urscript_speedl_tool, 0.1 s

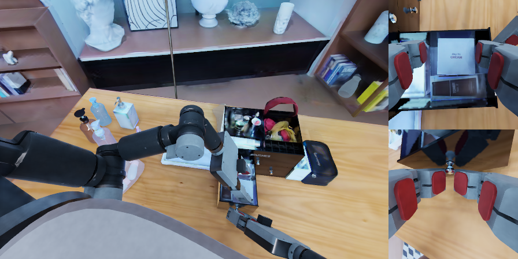R 140 754 187, -42 73 54, 82 56 -14, 13. L 196 697 271, 49 87 -8, -20 2 -98, 95. Base. Head 27 52. Camera 790, -1 79 62, 100 1 0

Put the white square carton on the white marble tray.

speedl(in_tool([0.000, 0.000, 0.000, 0.00, 0.00, 0.00]), a=5) # right
rq_move(225) # right
speedl(in_tool([-0.032, -0.012, 0.012, -0.02, -0.05, -0.01]), a=5) # left
rq_move(26) # left
set_base([0.000, 0.000, 0.00])
set_head([0.00, 0.00])
